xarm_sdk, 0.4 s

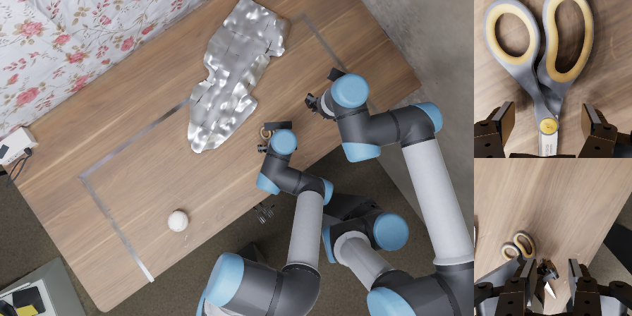R 426 -275 313, 1 0 -100, -90 -44 -1, 28. L 423 -138 26, 0 0 -100, -54 -84 0, 55. Camera 412 47 1429, 5 -4 -100, -59 -81 0
right.set_servo_cartesian([425.9, -274.8, 312.6, -179.6, -0.2, -63.8])
right.set_gripper_position(275)
left.set_servo_cartesian([422.6, -137.9, 26.2, 179.8, -0.1, -32.9])
left.set_gripper_position(547)

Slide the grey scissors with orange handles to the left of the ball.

right.set_servo_cartesian([426.0, -274.8, 312.8, -179.7, -0.2, -63.8])
right.set_gripper_position(280)
left.set_servo_cartesian([421.7, -137.2, 23.6, 179.8, 0.0, -32.9])
left.set_gripper_position(510)
